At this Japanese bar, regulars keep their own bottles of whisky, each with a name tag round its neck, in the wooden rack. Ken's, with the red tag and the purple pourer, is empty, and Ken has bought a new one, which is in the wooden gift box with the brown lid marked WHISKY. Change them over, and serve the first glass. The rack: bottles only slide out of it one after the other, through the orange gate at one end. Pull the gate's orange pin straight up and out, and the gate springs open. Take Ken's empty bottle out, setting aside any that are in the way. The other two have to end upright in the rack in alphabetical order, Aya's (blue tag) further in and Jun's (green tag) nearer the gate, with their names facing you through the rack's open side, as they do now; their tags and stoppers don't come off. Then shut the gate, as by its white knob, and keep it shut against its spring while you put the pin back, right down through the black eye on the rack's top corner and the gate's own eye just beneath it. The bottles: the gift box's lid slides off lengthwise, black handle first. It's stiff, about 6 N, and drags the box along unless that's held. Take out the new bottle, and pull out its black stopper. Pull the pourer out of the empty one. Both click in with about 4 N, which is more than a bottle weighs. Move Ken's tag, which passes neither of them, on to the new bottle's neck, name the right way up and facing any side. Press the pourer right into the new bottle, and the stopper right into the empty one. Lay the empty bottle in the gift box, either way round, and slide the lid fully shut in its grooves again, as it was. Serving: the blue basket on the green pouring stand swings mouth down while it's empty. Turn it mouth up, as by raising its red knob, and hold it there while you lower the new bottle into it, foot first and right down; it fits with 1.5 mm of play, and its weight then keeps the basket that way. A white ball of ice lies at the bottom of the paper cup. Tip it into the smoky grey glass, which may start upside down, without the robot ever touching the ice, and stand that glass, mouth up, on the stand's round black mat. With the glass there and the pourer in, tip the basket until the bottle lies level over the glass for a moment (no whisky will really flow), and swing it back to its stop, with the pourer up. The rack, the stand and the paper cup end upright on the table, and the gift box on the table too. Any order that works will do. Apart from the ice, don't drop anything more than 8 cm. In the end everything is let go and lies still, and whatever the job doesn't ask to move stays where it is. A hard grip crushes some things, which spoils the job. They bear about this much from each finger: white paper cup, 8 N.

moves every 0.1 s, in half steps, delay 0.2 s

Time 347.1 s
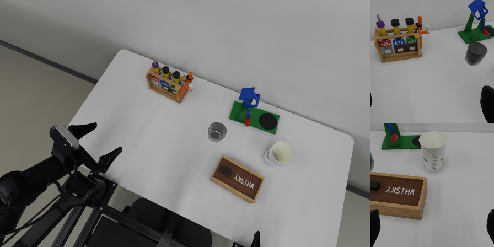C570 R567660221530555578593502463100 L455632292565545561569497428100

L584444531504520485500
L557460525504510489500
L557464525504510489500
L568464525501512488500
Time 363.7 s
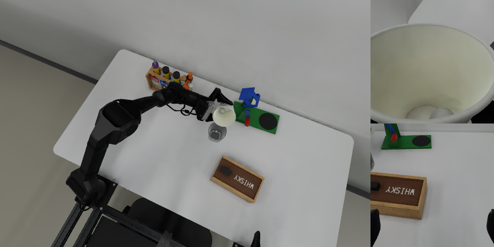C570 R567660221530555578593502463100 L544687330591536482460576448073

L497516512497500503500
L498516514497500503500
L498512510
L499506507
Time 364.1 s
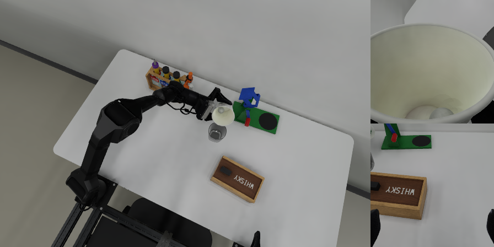C570 R567660221530555578593502463100 L544689332590539482458575449073

L500502504
L500500504
hold
L499502503
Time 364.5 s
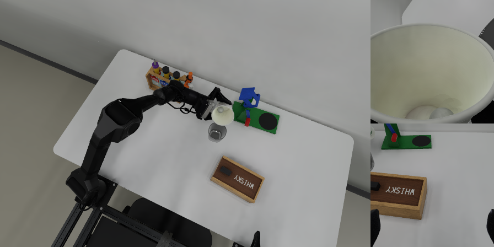C570 R567660221530555578593502463100 L544689332590539482457575449073

hold
hold
hold
hold
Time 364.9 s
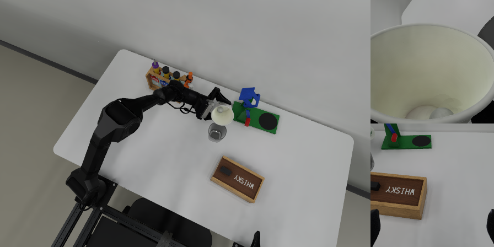C570 R567660221530555578593502463100 L544690332590539481457574448073

hold
L501492497512500497500
L500488496525500493500
L498484495539498489500
L498480496547498488500
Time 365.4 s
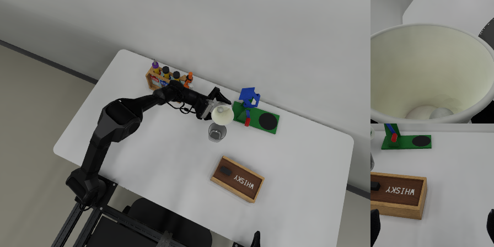C570 R567660221530555578593502463100 L543690332591538483459578452073

L500476496549498487500
L501476493549498487500
L500476491550498489500
L500476489550498489500
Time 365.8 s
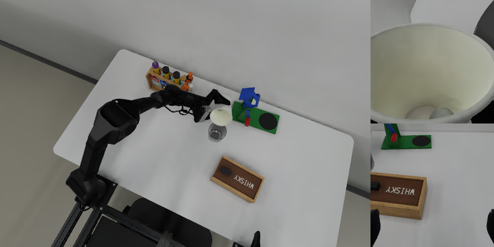C570 R567660221530555578593502463100 L543687332594534492465589470073

L499478487548498490500
L498480486548498490500
L497480484548498490500
L496480482550498489500
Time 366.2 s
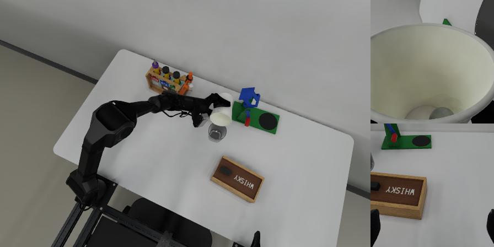C570 R567660221530555578593502463100 L542684330596527501473596496073

L497480477550498489500
L498478475550500489500
L499474472550502489500
L498472470549502487500
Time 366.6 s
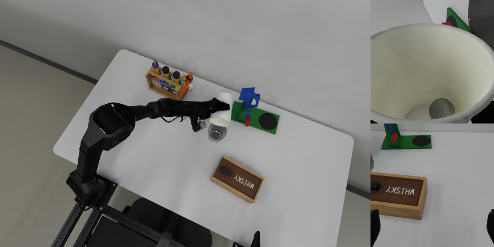C570 R567660221530555578593502463100 L541682328597521509478595520073

L496476471545502489500
L496478471541502488500
L498482475535502491500
L498482475535502491500
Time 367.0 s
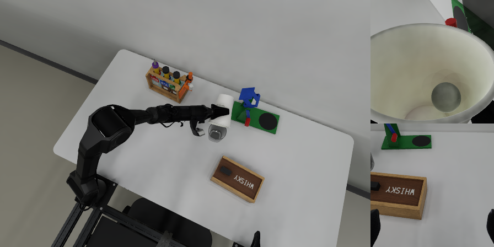C570 R567660221530555578593502463100 L541680326598514512483590540073

L497482473535502491500
L498484477525502493500
L501488482514502496500
L501490487506502499500
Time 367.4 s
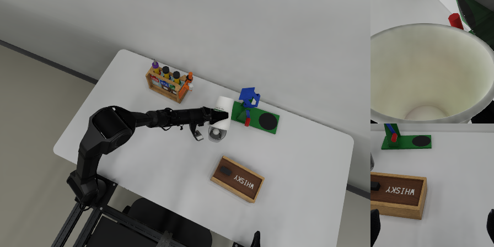C570 R567660221530555578593502463100 L540679323599507514486583554073

L501492487
L501492487
L501494487
L501496488
